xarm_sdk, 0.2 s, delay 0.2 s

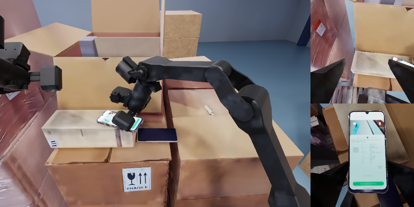R 363 70 116, 18 39 -90, 90 -44 -1, 70. L 351 311 281, 76 0 -65, 0 -100 0, 86. Camera -125 28 514, 83 -10 -56, -13 -99 0
right.set_servo_cartesian([362.9, 69.6, 116.4, -179.6, -25.5, 63.8])
right.set_gripper_position(693)
left.set_servo_cartesian([350.6, 311.4, 281.5, -179.9, -49.4, -0.2])
left.set_gripper_position(850)

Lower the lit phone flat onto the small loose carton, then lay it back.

right.set_servo_cartesian([359.3, 46.7, 130.1, -179.3, -25.7, 63.6])
right.set_gripper_position(287)
left.set_servo_cartesian([350.6, 311.6, 281.4, -180.0, -49.4, -0.2])
